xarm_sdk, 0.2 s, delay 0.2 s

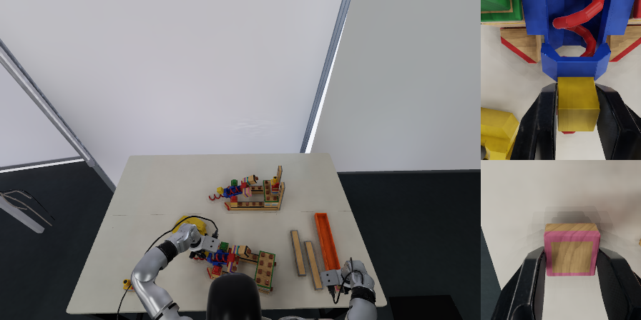R 170 -401 24, -3 -1 -100, 100 -1 -3, 31. L 293 116 77, -7 -26 -96, -96 29 -1, 23. Camera -64 -9 1015, 67 -3 -74, -4 -100 0
right.set_servo_cartesian([170.3, -400.9, 24.5, -178.5, 0.7, 89.4])
right.set_gripper_position(314)
left.set_servo_cartesian([292.8, 115.7, 77.4, -179.3, -15.3, -107.3])
left.set_gripper_position(235)

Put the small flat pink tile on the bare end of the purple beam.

right.set_servo_cartesian([189.9, -321.4, 69.2, -184.7, -14.2, 95.6])
right.set_gripper_position(194)
left.set_servo_cartesian([287.0, 119.5, 68.5, -181.0, -14.9, -106.4])
left.set_gripper_position(134)
